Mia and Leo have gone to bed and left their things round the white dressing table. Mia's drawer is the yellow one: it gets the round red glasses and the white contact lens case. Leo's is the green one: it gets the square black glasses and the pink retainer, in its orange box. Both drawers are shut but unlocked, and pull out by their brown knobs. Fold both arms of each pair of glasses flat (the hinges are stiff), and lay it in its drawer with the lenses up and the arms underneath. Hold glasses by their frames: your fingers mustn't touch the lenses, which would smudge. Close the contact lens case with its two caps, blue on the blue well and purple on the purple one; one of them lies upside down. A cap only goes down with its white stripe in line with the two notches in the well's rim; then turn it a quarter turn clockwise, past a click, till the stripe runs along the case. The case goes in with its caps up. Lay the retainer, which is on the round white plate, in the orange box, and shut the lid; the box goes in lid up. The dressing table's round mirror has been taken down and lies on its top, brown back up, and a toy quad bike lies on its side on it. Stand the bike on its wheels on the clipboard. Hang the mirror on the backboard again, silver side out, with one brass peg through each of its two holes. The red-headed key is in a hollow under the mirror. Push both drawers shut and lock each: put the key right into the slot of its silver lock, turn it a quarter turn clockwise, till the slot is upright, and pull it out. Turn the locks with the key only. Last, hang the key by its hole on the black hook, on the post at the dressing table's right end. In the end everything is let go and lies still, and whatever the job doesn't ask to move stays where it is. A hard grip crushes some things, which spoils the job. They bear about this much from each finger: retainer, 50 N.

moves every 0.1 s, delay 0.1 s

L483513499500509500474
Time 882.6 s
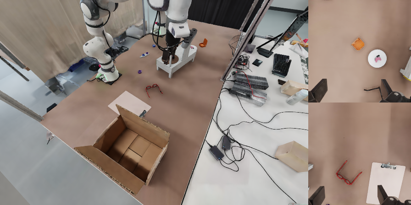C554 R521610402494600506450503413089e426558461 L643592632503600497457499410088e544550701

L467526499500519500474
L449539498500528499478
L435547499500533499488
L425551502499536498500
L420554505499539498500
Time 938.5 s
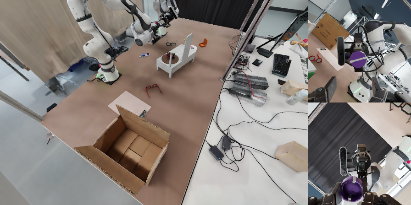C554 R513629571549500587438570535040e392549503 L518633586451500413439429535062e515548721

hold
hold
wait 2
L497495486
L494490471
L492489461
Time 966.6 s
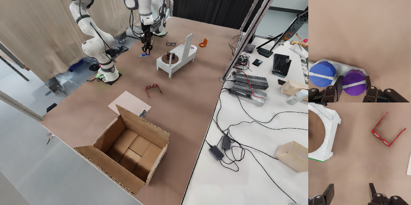C554 R486634487500600500451500413063e372560525 L480714582501600497589501546040e530570655

L502510502504544500490
L502510502504544500490
L502510502504544500490
L502510502505543500490
L502510502505531501490
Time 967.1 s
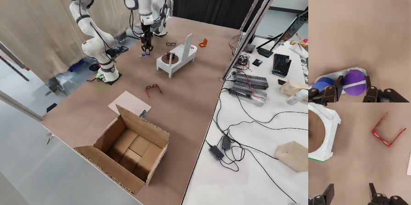C554 R486634487500600500451500413063e372560525 L480714582501600496600499493040e535572654

L502510502504519501490
L503510502504510501490
L503510503504506501490
L503506503504504500490
L503501503504503500490
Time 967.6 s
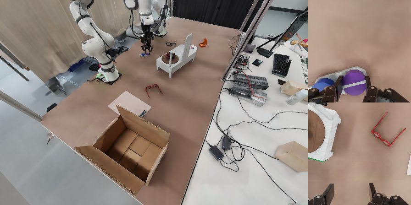C554 R486634487500600500451500413063e372560525 L479714581500600497597499474040e537573653

L503501503504503500490
L503501503503503501490
L503501503503502500514
L503501503503502500513
L504501503503502500513e510505498
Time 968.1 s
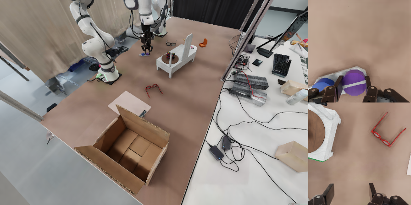C554 R486634487500600500451500413063e372560525 L479714582500600498596499474043e538574653

L503500501503502500505
L503498498
L502496496
L501497496
L500497498
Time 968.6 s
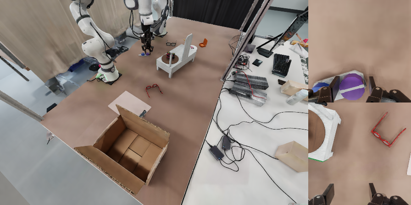C554 R486634487500600500451500413063e372560525 L480715582500600501596500472052e540575652

hold
hold
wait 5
L501487500
L501473500
L503467500499495500488
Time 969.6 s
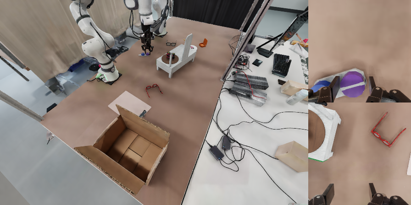C554 R486634487500600500451500413063e372560525 L480713582500600501596500472052e541575653

L507465501499489500488
L510472503500485499492e500481520
L511480506500482499500e499483517
L512487508501474499500
L513490509501468499500
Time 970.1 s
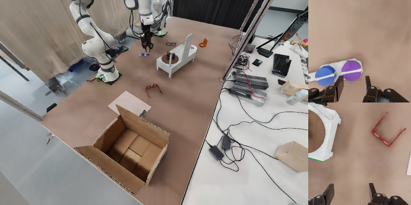C554 R486634487500600500451500413063e372560525 L481704579499600500599501485040e542571657

L517490509501459499500
L521489507500453499500
L525487506500449499500
L526486504499448498500
L527485503498447498500
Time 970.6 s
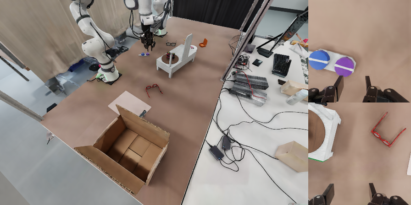C554 R486634487500600500451500413063e372560525 L487702580499600502593500536040e541568660

L528484503498446498500
L529483503497446499500
L530483502497446499500
L531482502497446499500
L532482503498446498500
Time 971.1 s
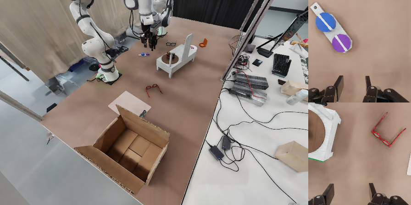C554 R486634487500600500451500413063e372560525 L498698579499600502551498586040e539563666

L533481503498446499500
L534481503498446499500
L535481503498446499500
L536481504498446499500
L535481504499446499500
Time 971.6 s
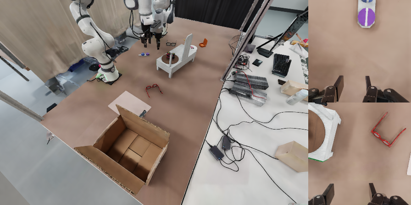C554 R486634487500600500451500413063e372560525 L511693577499600501486499599040e537559671

L535481505499446499500
L534481505500446499500
L533481505500446499500
L531481505500446500500
L530481503500446500500
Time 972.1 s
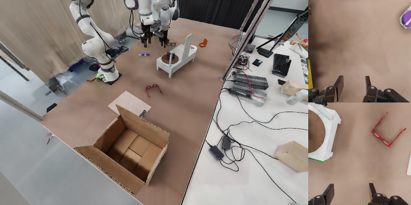C554 R486634487500600500451500413063e372560525 L525688576500600500432500574040e536556675

L529481502500446500500
L529481501500446500500
L527482500499446501500
L525483500499446501500
L523484500499446501500
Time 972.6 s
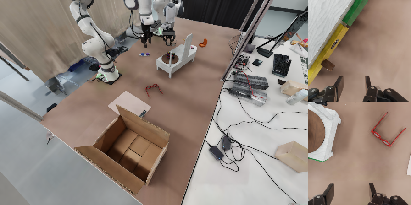C554 R486634487500600500451500413063e372560525 L539682576501600501400501509040e536555679

L521485499500446501500
L517486499500449501500
L515487499499452501500
L510489499499461501500
L507491500499468502500
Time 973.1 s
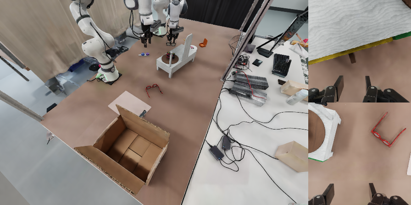C554 R486634487500600500451500413063e372560525 L549678575501600501414502449040e536554680

L502493500499479502500
L499494500499487502500
L497495500499493501500
L496495500500495501500
L496495501500496501500
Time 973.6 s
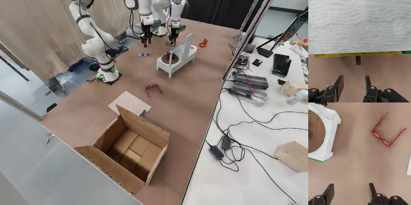C554 R486634487500600500451500413063e372560525 L551677575501600501426501433040e537554680

L497495501499497501500
L497496501
L498497501
L499499502
L499501502
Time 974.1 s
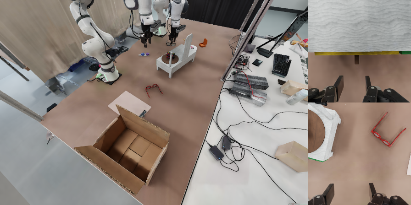C554 R486634487500600500451500413063e372560525 L550676574500600500428500431040e536554680

L500502503
L500502503
L500501502
hold
hold
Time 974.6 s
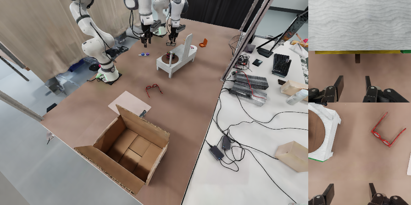C554 R486634487500600500451500413063e372560525 L550676575500600500428500431040e536554681

hold
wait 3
L504516494
L509531490
L511543487500499500500
L513551484
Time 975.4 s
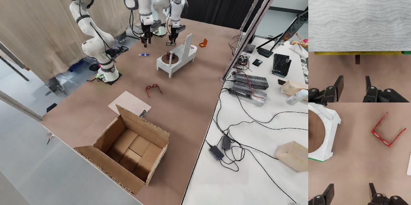C554 R486634487500600500451500413063e372560525 L550678575500600499428499431040e536554680

L511549485
L508542486
L505534486
L504528487
L503520488
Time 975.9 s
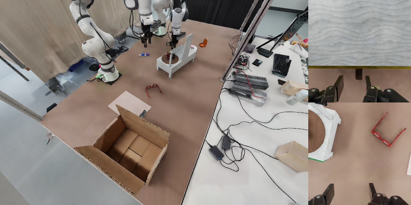C554 R486634487500600500451500413063e372560525 L553693574499600500429499430040e541559672

L503513488
L504508489
L504505489
L505505490
L504506491
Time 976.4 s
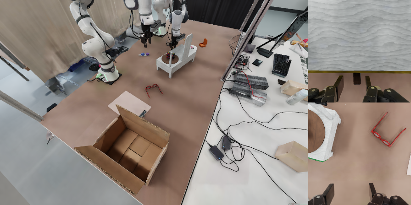C554 R486634487500600500451500413063e372560525 L553696573499600500429499430040e542561670

L503506492500500499460
L502505494500500500460
L501503496500500500465
L501501498500500500474
L500499500500500500484
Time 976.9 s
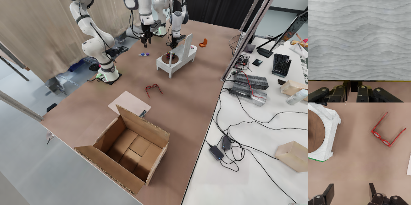C554 R486634487500600500451500413063e372560525 L553697571500600500428500430016e542562668

L500499501500500500487
L500499501500500500487
L500499501500500500487
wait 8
L488499513
L476499525
L463499538
L452499549
L445499555
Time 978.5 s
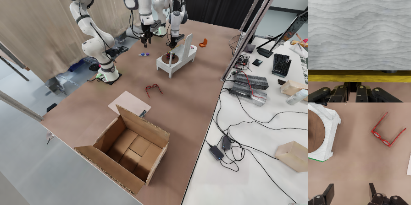C554 R486634487500600500451500413063e372560525 L550697574500600500428500430013e541560670

L443499558
L444499556
L446499554
L453499547
L460498540
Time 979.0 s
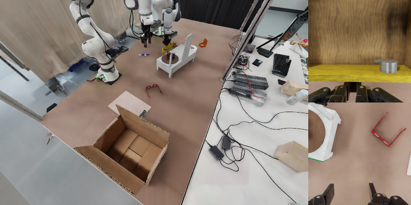C554 R486634487500600500451500413063e372560525 L534697591501600501428501430013e533554680

L472498528
L481498518
L488498512
L491498508
L492498508
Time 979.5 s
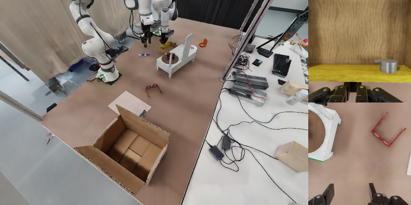C554 R486634487500600500451500413063e372560525 L528697598501600501428501430013e530552685

L492498508
L493498507499500501523
L495498504499500501523
L498498502500500501522
L503498501500501500513
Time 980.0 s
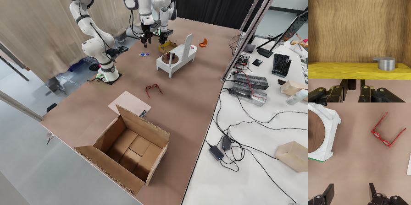C554 R486634487500600500451500413063e372560525 L524697599500600500429500430028e529551686

L506498500
L506499500
L506500501
L505500501
L503500501
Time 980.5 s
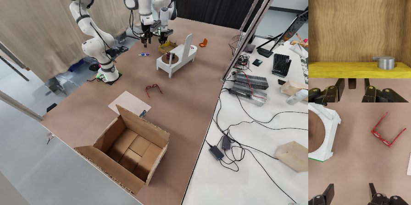C554 R486634487500600500451500413063e372560525 L525697599499600499428499430037e529551687

hold
hold
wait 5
L496486505
L491471510
L484465510500499500526
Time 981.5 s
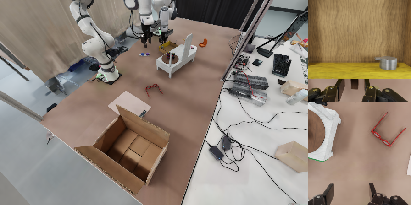C554 R486634487500600500451500413063e372560525 L526696600500600500428500430037e528551688

L478464509500497500526
L471476504499494500522
L466488499500490500513
L454502491500483500500
L443511483501477501500
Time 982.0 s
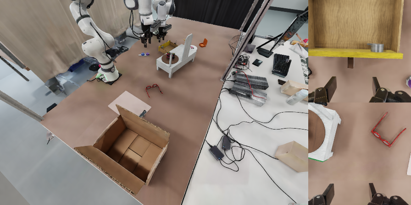C554 R486634487500600500451500413063e372560525 L520686601501600500431500428063e523548697

L429517472501472501500
L419521463500468502500
L413525458501466503500
L410528455501465503500
L415529456501466503500
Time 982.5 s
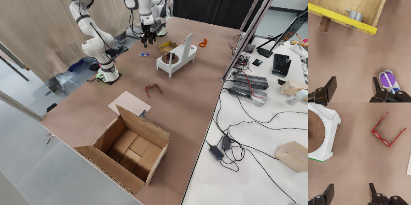C554 R486634487500600500451500413063e372560525 L494689595502600498461499408063e522551686

L421529459502467503500
L437526465502472502500
L450523469502477501500
L470517477502485501500
L483513483501490500500
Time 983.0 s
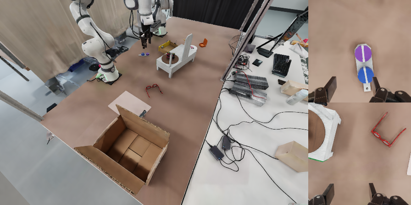C554 R486634487500600500451500413063e372560525 L469695586500600499493499400063e519559670

L493509488501494500500
L496507491501496500500
L496506493501497500500
L495507494
L495507495
